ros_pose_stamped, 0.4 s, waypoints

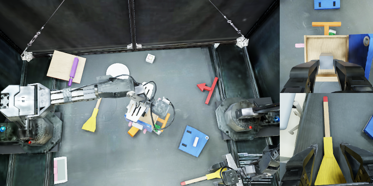R -246 -311 20, -12 70 -71, 98 17 0, 49. L 36 -27 186, -13 -23 -96, -87 49 0, 28. Camera -160 -4 981, 32 -1 -95, -7 -100 -1
right_pose: {position: {x: -0.2455, y: -0.3108, z: 0.0201}, orientation: {x: -0.593, y: -0.708, z: -0.247, w: 0.294}}
right_gripper: {position: 0.0490}
left_pose: {position: {x: 0.0356, y: -0.0267, z: 0.1863}, orientation: {x: 0.502, y: -0.855, z: 0.070, w: 0.114}}
left_gripper: {position: 0.0276}

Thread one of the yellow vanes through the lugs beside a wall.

right_pose: {position: {x: -0.2438, y: -0.3067, z: 0.0094}, orientation: {x: -0.588, y: -0.712, z: -0.250, w: 0.292}}
right_gripper: {position: 0.0499}
left_pose: {position: {x: 0.0359, y: -0.0265, z: 0.1863}, orientation: {x: 0.499, y: -0.856, z: 0.070, w: 0.113}}
left_gripper: {position: 0.0000}
